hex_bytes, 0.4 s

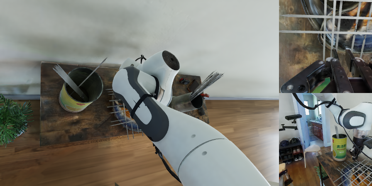R 272 674 203, -7 100 -5, 23 -3 -97, 19. Camera 769, 47 84 27, 87 -49 0

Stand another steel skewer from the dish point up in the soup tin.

7FA8028307F78067FDC95
